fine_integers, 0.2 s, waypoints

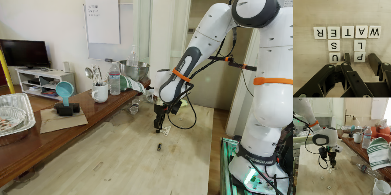R 432 -94 13, 0 0 -100, 1 100 0, 39. Camera 224 637 525, 34 -86 -39, -92 -39 4
43175,-9443,1341,-89,-31375,-20,3920

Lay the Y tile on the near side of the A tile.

43197,-9454,2330,5,-31366,-40,3846
